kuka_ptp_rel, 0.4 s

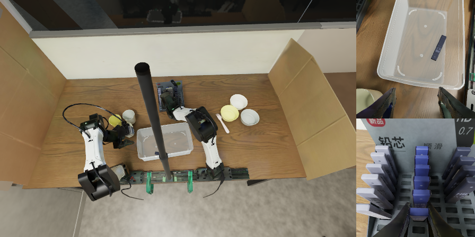R joints 34 119 72 12 22 14, 492 0 86, 83 11 -55, 13 -99 0, 18. L joints 20 64 54 -83 42 96, 173 195 181, 18 -64 -75, -96 -28 1, 50. Camera -166 -43 1007, 48 -2 -88, -4 -100 0

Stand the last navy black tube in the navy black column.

R: PTP_REL {A1 -0.19, A2 -0.08, A3 0.12, A4 -0.25, A5 -0.84, A6 0.05}
R: GRIP(39.0)
L: GRIP(50.7)
